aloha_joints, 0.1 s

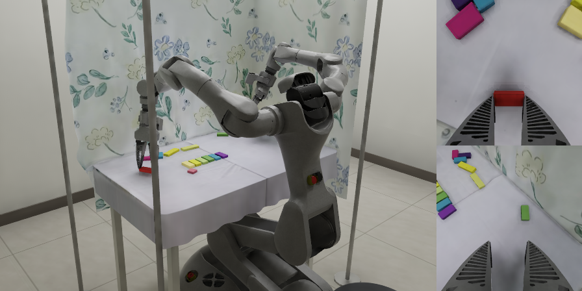R joints 48 -65 -112 -80 42 -50 68, 604 -367 131, 28 32 -91, 76 -65 0, 71. L joints -53 16 148 -69 -66 51 -64, 561 266 33, -8 15 -99, -89 -45 0, 57. Camera -963 1163 765, 72 -61 -34, -65 -76 0
[-0.930, 0.274, 2.583, -1.211, -1.150, 0.891, -1.124, 0.48, 0.842, -1.143, -1.947, -1.389, 0.739, -0.870, 1.195, 0.59]

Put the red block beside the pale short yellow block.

[-0.968, 0.259, 2.578, -1.249, -1.144, 0.890, -1.135, 0.33, 0.842, -1.143, -1.947, -1.389, 0.739, -0.870, 1.195, 0.59]
